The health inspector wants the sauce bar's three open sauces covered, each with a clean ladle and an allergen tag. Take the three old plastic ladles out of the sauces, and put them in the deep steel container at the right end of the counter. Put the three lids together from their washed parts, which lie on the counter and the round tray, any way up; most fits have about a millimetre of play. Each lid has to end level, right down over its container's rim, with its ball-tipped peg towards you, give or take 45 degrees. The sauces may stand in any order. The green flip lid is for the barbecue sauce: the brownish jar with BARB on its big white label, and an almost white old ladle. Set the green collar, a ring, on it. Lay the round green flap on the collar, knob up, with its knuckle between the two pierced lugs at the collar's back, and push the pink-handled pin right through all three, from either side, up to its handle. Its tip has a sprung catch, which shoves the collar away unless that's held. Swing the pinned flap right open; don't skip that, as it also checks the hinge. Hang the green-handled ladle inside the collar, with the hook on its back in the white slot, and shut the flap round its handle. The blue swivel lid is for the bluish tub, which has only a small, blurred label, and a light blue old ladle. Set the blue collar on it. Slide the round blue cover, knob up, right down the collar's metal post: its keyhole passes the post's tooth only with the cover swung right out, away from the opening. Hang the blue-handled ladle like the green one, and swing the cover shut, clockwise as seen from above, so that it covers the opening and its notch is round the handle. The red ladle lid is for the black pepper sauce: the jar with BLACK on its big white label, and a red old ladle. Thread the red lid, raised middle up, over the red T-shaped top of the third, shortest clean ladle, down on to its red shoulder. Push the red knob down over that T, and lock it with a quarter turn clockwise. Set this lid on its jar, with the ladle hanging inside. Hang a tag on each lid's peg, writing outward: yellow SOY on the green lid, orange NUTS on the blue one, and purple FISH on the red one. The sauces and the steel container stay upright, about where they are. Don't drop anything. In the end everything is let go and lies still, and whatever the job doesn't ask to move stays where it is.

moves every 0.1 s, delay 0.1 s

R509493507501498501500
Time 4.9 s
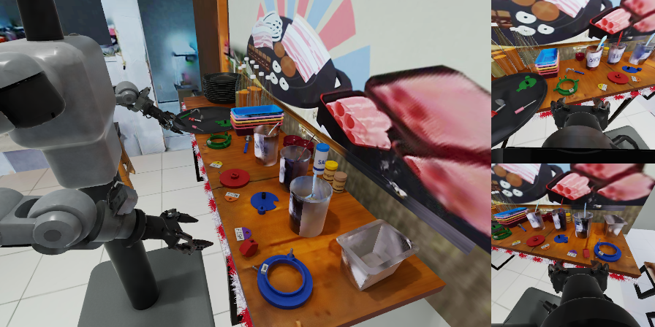C532 R477619362566560546555503417090e344550300 L430619519580560503505500400090e292574477

R518485514502496501500
R533471525503492500491
R541465532504490501491e571510460
R549458536504489500487e587501457
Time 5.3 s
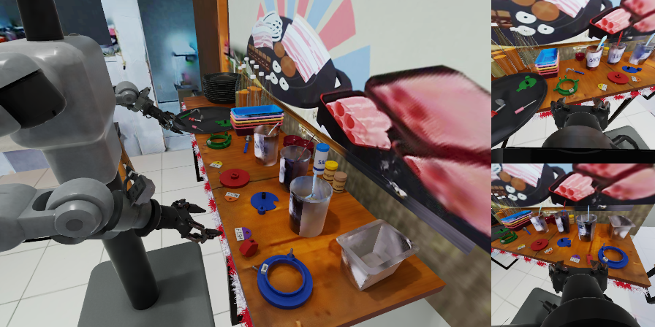C532 R484613368560560552560510420086e355554295 L430619519580560503505500400090e292574477

R547461537502488501492
R549461538503488501489
R551460538504488500493e596470480
R552466538504488501489e597451487
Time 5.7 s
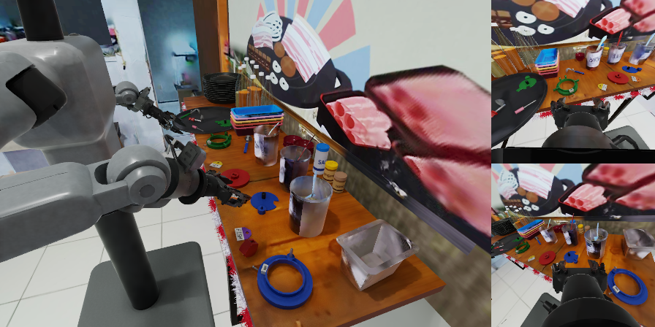C532 R505596385548557567571519433071e394549282 L430619519580560503505500400090e292574477

R551474538502487502492
R552481540502487502488
R553484541503488502491
R553493541503487503488
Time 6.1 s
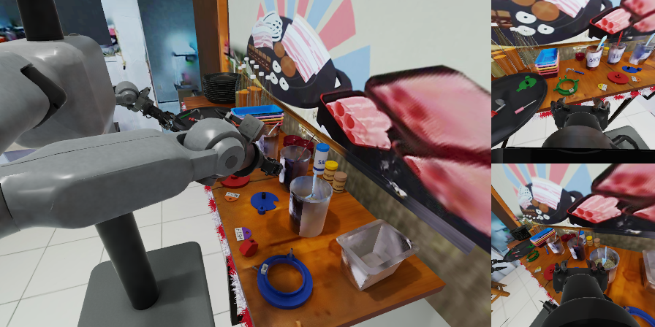C532 R525586401534553578581527447058e429530286 L430619519580560503505500400090e292574477

R553500541502487504491
R552507540501488504488
R550508541502488503492
R544508536502490503490
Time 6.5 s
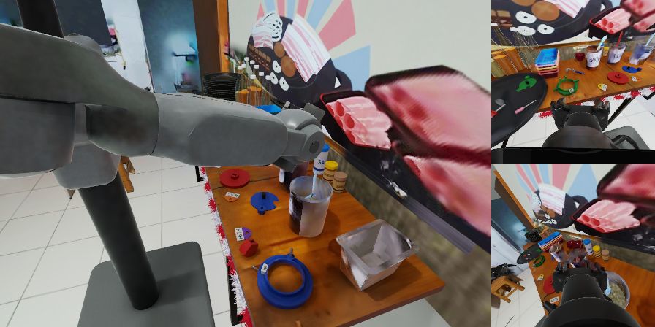C532 R545584417516548586587534465045e458515305 L430619519580560503505500400090e292574477

R538508531502492503494
R527506524501494502494
R520506518501496501500
R510503510
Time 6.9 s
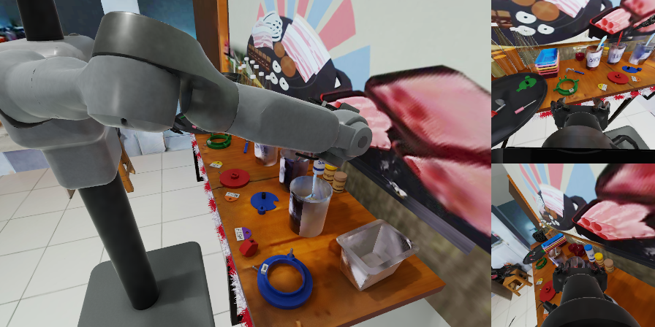C532 R557585426507546589589538474038e473516322 L430619519580560503505500400090e292574477

R504503503
hold
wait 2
R500504512
R501509523
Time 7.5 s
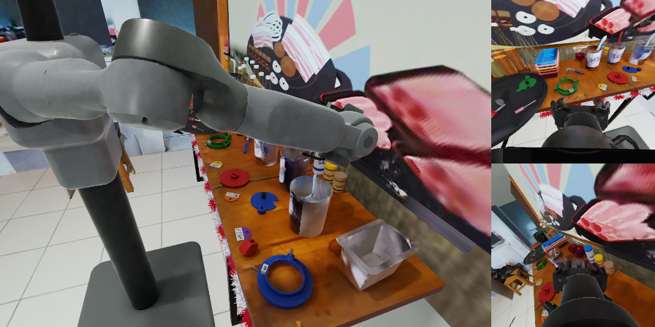C532 R558586428507546589589538474038e475518326 L430619519580560503505500400090e292574477

R499515532
R500517533
R499515528
R500511521
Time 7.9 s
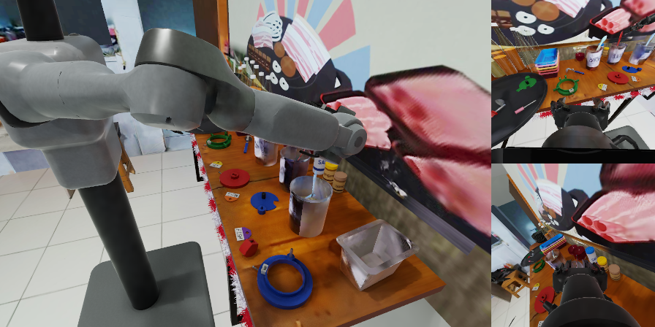C532 R559591439507546589589538474038e478520332 L430619519580560503505500400090e292574477

R501508516
R501507514
R500505508499500500462
R500502503499500500462
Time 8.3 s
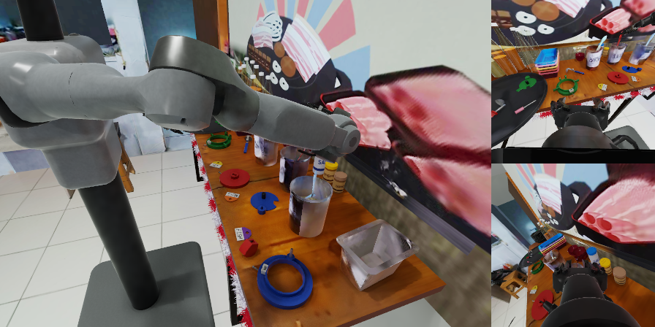C532 R559594445506546589589538474032e480522336 L430619519580560503505500400090e292574477

R500500500500500500474
R500500500500500500494
hold
hold
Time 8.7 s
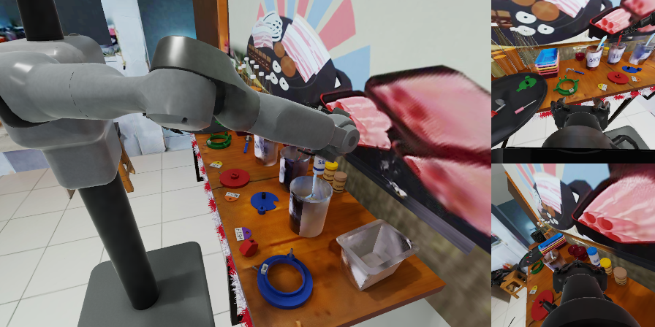C532 R559595445506546588589538474003e480521336 L430619519580560503505500400090e292574477

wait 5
R500488499
R500475499
R502462500
R502457500
R502456498
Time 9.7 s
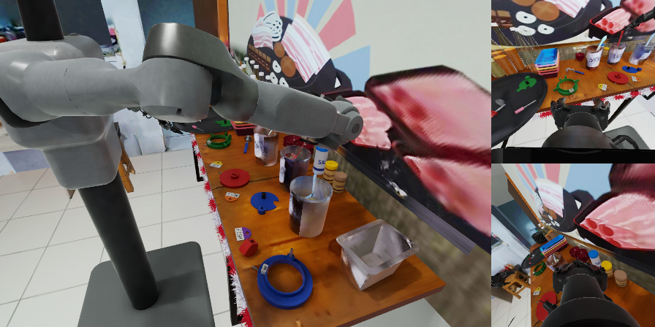C532 R558584445506547588588539474003e479516334 L430619519580560503505500400090e292574477

R503456496500501498498
R506465485500506498498
R509473475499510498498
R514483456498515498498
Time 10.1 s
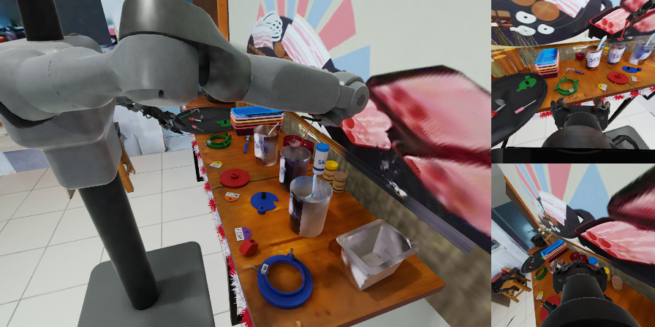C532 R560572442512548587587537468003e475511329 L430619519580560503505500400090e292574477

R518486443497520497498
R519490434497523498498
R518490433498523498498
R519494432497523497498
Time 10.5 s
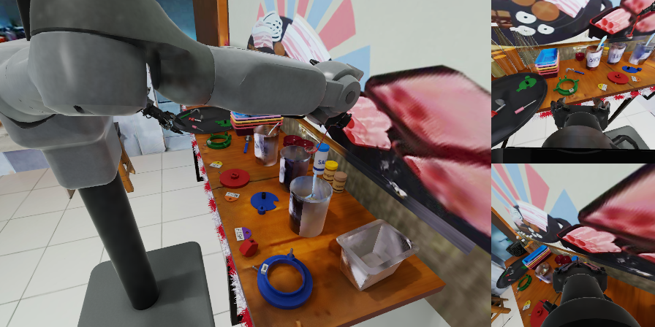C532 R570568416541552575573530439003e463509311 L430619519580560503505500400090e292574477

R519497433497523497498
R518502435498523498498
R518505435498523498498
R518512435497522498498e483506484
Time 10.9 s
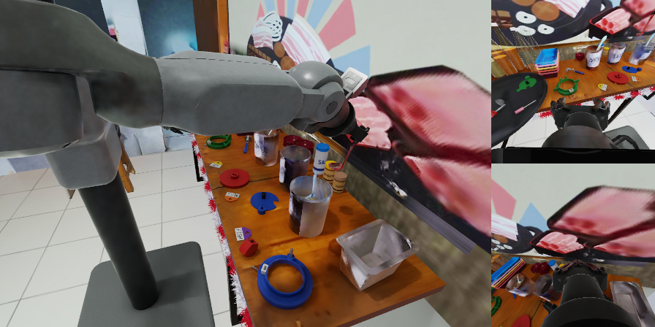C532 R579569388566553553549524416003e453512300 L430619519580560503505500400090e292574477

R518514437497522497498e487505489
R517518438496522498498
R516521439497522498498
R516522445497520499498
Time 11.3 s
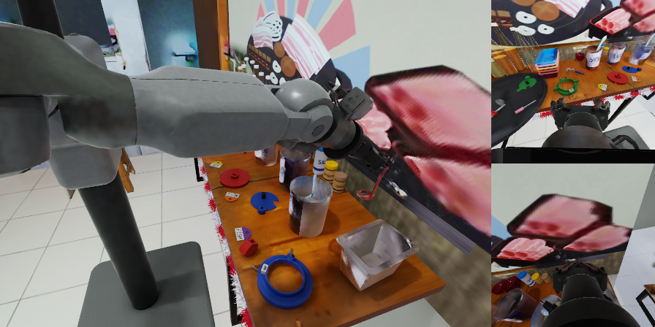C532 R588574362582551526519518404003e450514296 L430619519580560503505500400090e292574477

R513525450497518500498
R510525464497513499498
R506531476498508500498
R502539489499504501498
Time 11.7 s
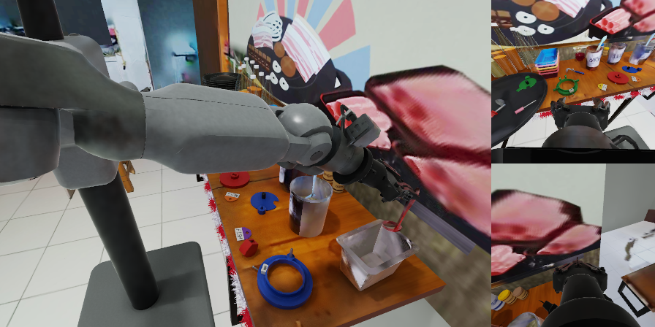C532 R592584346586551508500515401003e452516298 L430619519580560503505500400090e292574477

R500543496
R498545501
R498544499
R498535499
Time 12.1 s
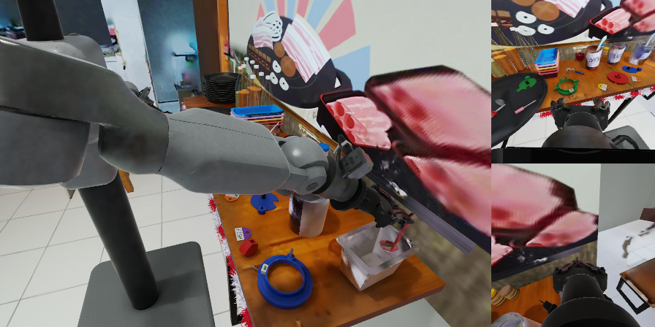C532 R593597345586551507499515401003e456518300 L430619519580560503505500400090e292574477

R498527500
R499514501
R499506500
hold
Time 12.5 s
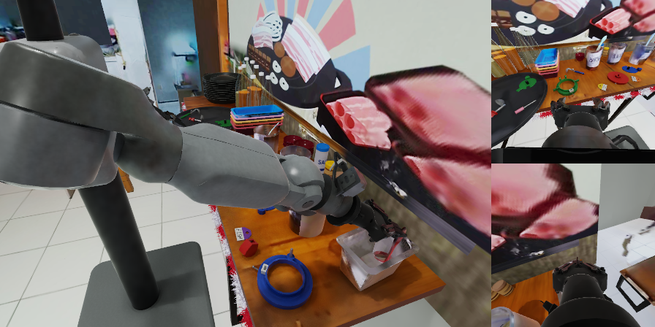C532 R593606345585551506499514401003e458520302 L430619519580560503505500400090e292574477

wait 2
R500503500
R500506500
R499507500
R499507500
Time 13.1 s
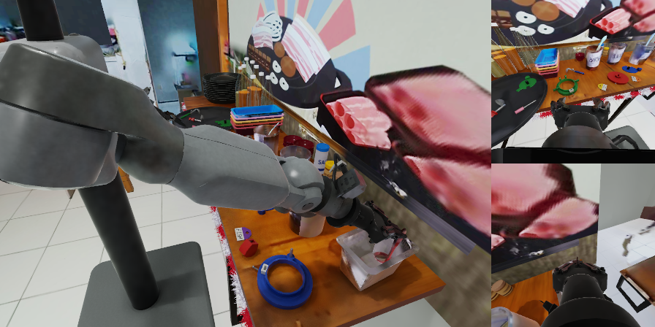C532 R593607345586551506499515401003e459521303 L430619519580560503505500400090e292574477

R500507500
R500506501
R499507501
R500500500
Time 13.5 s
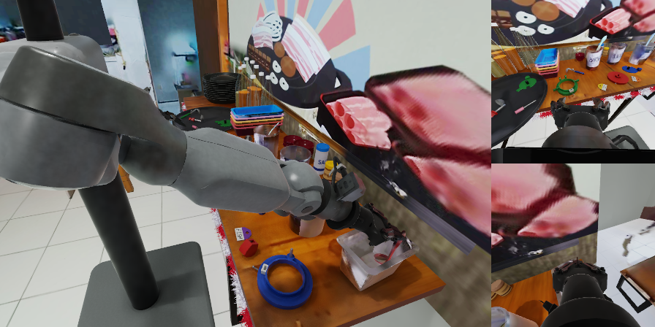C532 R593608345586550506499515401003e459521303 L430619519580560503505500400090e292574477

R500500500500500500498
hold
hold
hold
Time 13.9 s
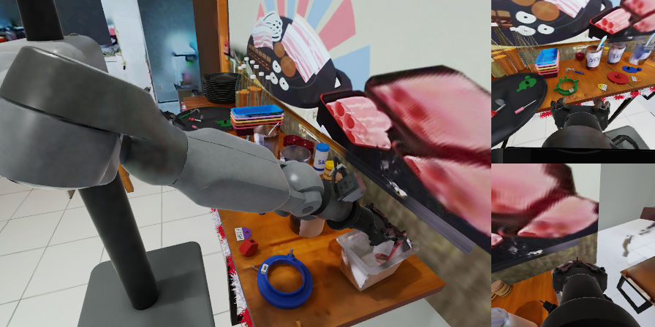C532 R593608345586550506499515401003e459521304 L430619519580560503505500400090e292574477

hold
R499501500500500500522
R499501500500500500522
R500501500500500500517
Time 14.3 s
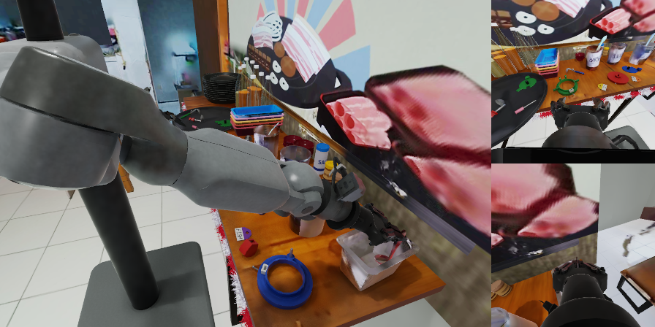C532 R593608345586550507499515401019e459521304 L430619519580560503505500400090e292574477

R500500499500500500505
hold
hold
hold
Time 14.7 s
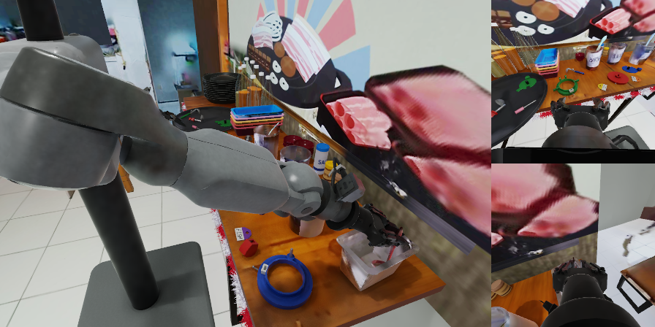C532 R593608345586551507499515401023e459521303 L430619519580560503505500400090e292574477

R493490499
R486480499
R481471499
R478467499
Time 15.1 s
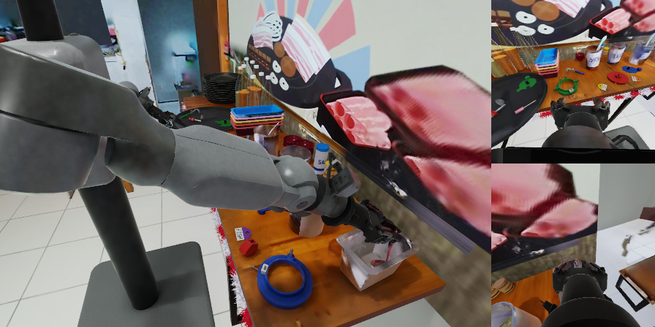C532 R588603345586551506499514401023e454520299 L430619519580560503505500400090e292574477

R477470509502499500500
R478474519504499500500
R477480537506497499500
R475484550507495500500
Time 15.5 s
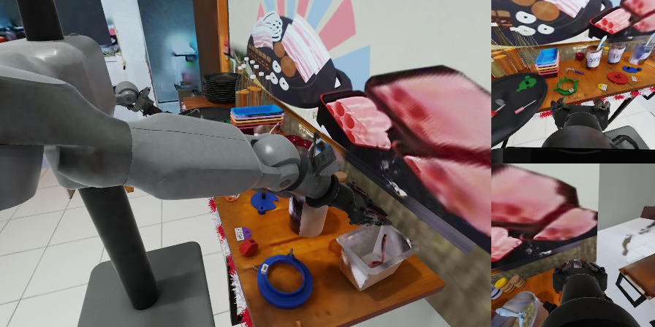C532 R579594352586551510500518402023e448520294 L430619519580560503505500400090e292574477

R472487559507494501500
R472485561507495500500
R471486564508494501505
R470487565508493501505
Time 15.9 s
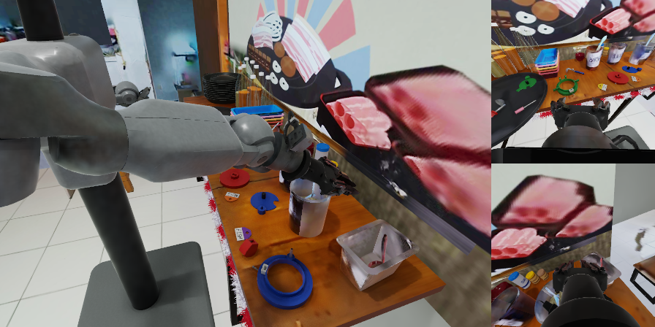C532 R568590372584551519506527404024e448519294 L430619519580560503505500400090e292574477

R471487563507494500505
R469491564507494501500
R468495565507493502500
R469496565507493501500
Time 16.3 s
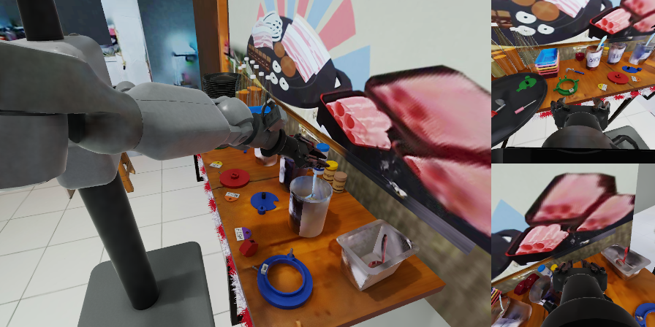C532 R557586396582549531512538408028e453517299 L430619519580560503505500400090e292574477

R469498565507494501500
R467501565506493502500e526502526
R466504566506493502505e527506528
R467506565507494501505
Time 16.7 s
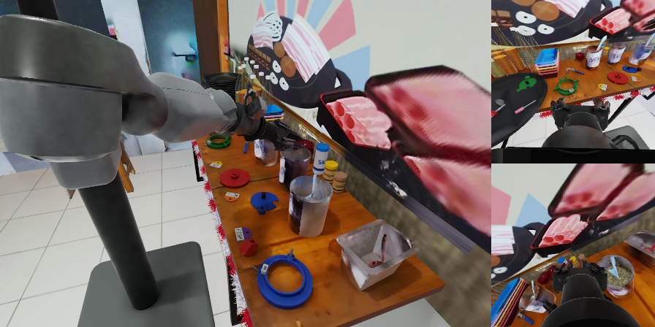C532 R545584420578546542518547414029e462516308 L430619519580560503505500400090e292574477

R466509566507493502505
R465510566507493502500
R467508564507493501500
R466509563506493502500e523525538
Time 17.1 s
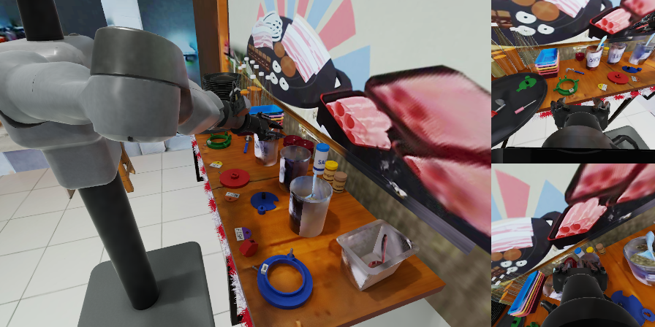C532 R533586445574542552524556421034e473519321 L430619519580560503505500400090e292574477

R472508553505494502500e517529531
R476507546506495502500
R483505533504497501500
R486503526503498500500
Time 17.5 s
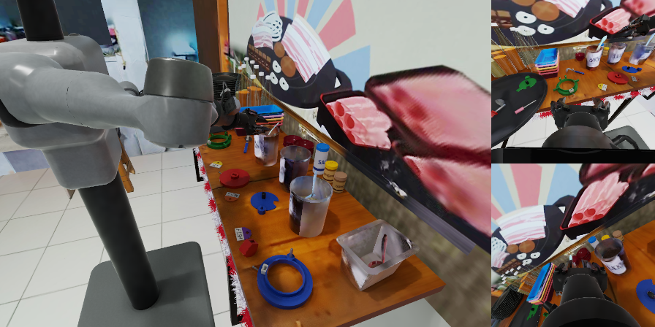C532 R523589464570539560528563427034e479528333 L430619519580560503505500400090e292574477

R493501514e502517507
R496501506e500515499
hold
hold
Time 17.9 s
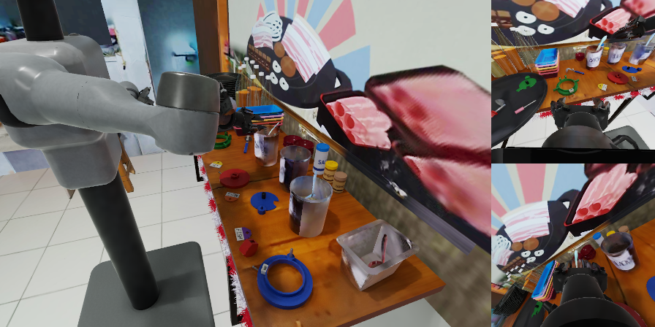C532 R521589469569538562529564429034e481532337 L430619519580560503505500400090e292574477

hold
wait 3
R509504507
R517509514
R521512519
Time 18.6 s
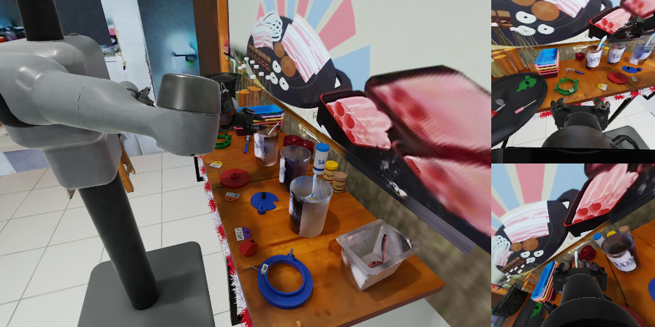C532 R524591471569538562529564429034e481534339 L430619519580560503505500400090e292574477

R521513521e502524515
R518511518e501525511
R513511513
R509507512
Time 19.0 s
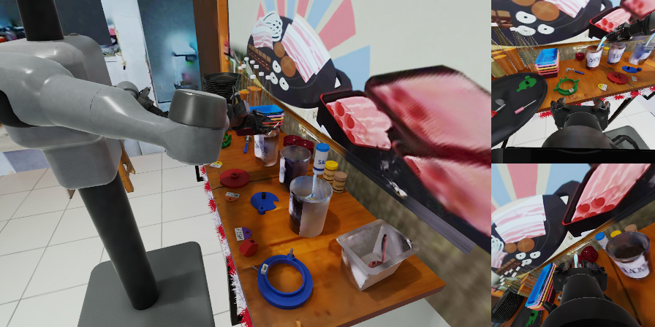C532 R531595477569538562529564429034e482540343 L430619519580560503505500400090e292574477

R508505511
R504503507500499501466e499509504
R500501503500499501466e499508500
R500500500500500500477
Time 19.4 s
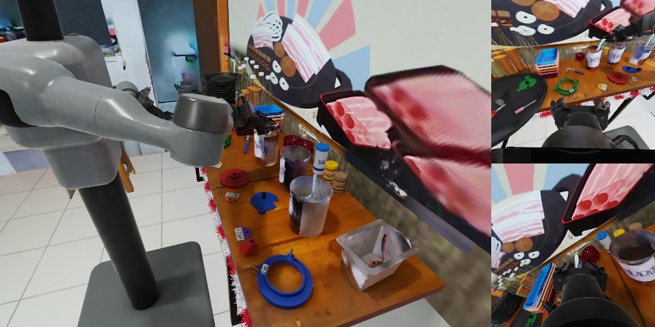C532 R534596480568538562529564429004e482543346 L430619519580560503505500400090e292574477

hold
hold
hold
hold
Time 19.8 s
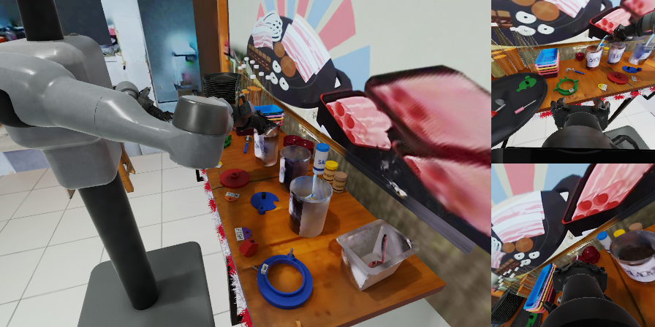C532 R534596480569538562529564429003e482542345 L430619519580560503505500400090e292574477

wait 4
R499489500
R500476500
R500462502
R502453502
R503449500e500487493
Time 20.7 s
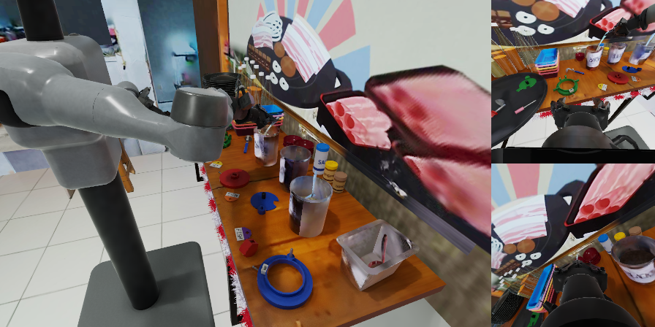C532 R533589480568540561528563428003e482539344 L430619519580560503505500400090e292574477

R504448498e499487492
R508450485501500498498
R511452473500499498498
R519454457499500497498
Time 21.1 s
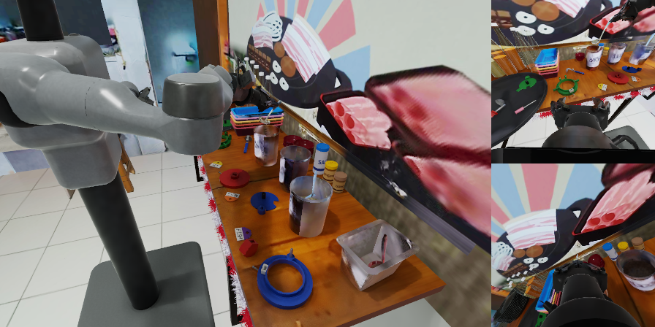C532 R535570475567541562530562427003e480532337 L430619519580560503505500400090e292574477

R523453447498500496498
R526459440497499496498
R527463436498499495498
R528473432498500495498
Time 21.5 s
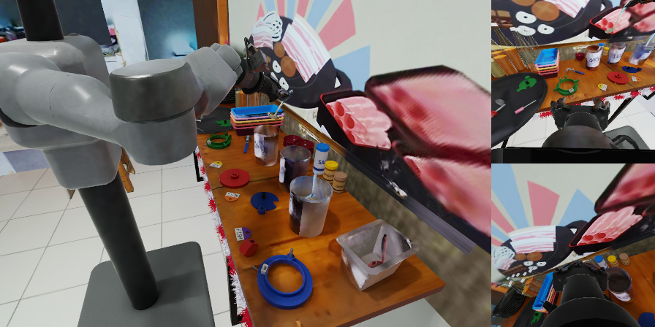C532 R542558457567541562535557425003e473527321 L430619519580560503505500400090e292574477

R527480430497500496498
R528485429496500496498
R530488428497500495498
R529492428497500496498
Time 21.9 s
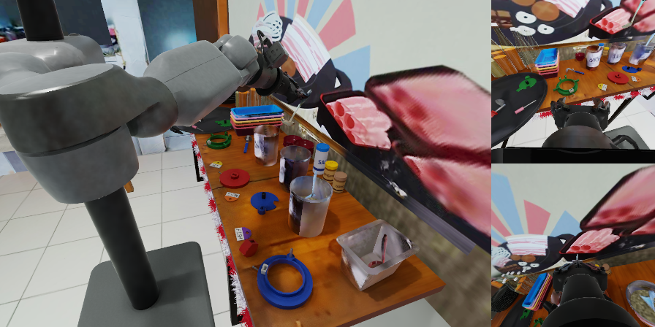C532 R552553429567541562541549423003e458526302 L430619519580560503505500400090e292574477

R528496427496501497498
R528494428496501496498
R528494429497500496498
R527497429497500496498
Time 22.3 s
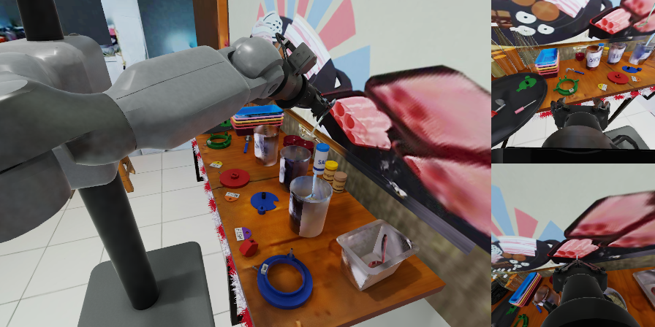C532 R560553405567542561545543421003e447527293 L430619519580560503505500400090e292574477

R527499428496500496498
R526506430496500496498
R526509431496500496498
R523522434496500497498
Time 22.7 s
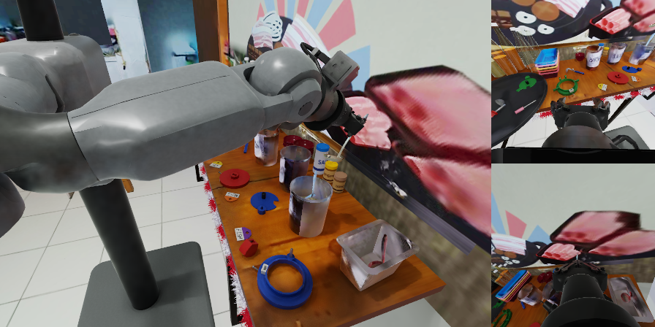C532 R570554379568542560549535420003e440528288 L430619519580560503505500400090e292574477

R523528436497500498498
R520540441496500498498
R519544445496500498498
R514548454497499499498
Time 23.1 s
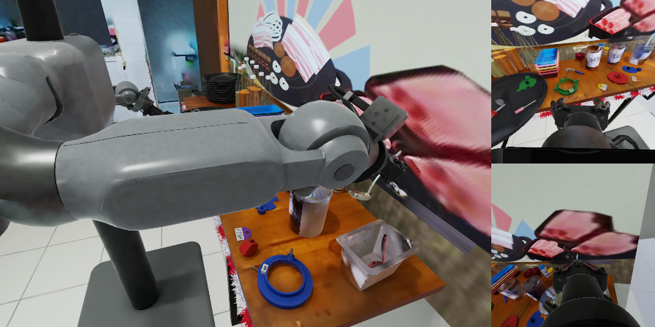C532 R580569353568542559553527420003e438530288 L430619519580560503505500400090e292574477

R514546459497500499498
R509546476
R504545489e513499507
R500543499e512500507
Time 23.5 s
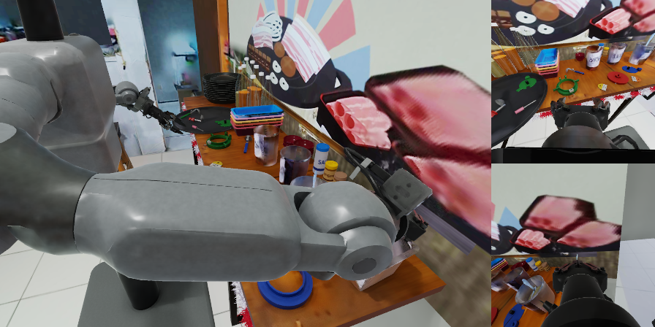C532 R584584342569543558553524419003e441531289 L430619519580560503505500400090e292574477

R500538500
R500528502
R498525502
R499511502
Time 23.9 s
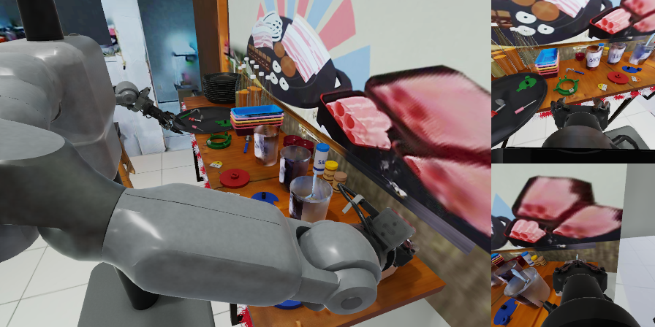C532 R584599342569543558553524419003e445531292 L430619519580560503505500400090e292574477

R499504502
R501498501
R501497501
R500497501
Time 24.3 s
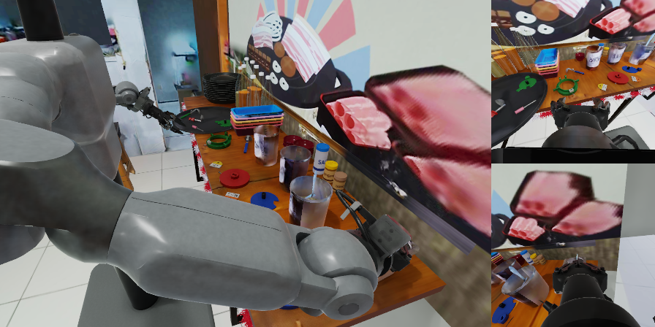C532 R584601342569544558553524419003e446532292 L430619519580560503505500400090e292574477

R500497502
R500497502
R500497502
R500497502
R500497501
R501498500
hold
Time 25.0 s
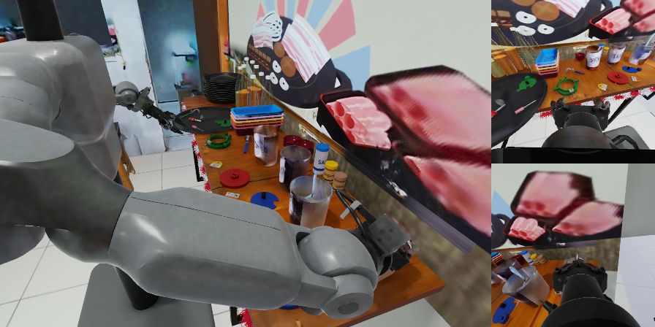C532 R584600342569544558553525419003e446532292 L430619519580560503505500400090e292574477

hold
hold
hold
R500502501
R500505501
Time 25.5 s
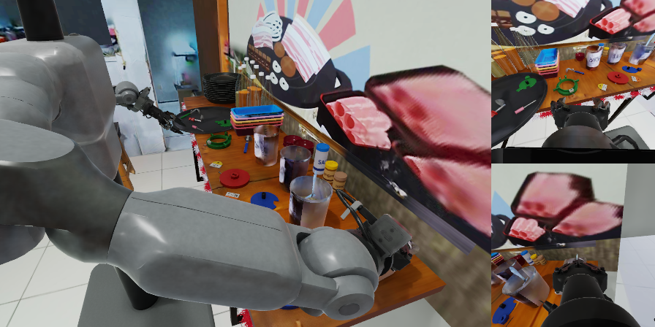C532 R584600342569543558553525419003e446532292 L430619519580560503505500400090e292574477

R500506500
R499508500
R499508500
R499509500
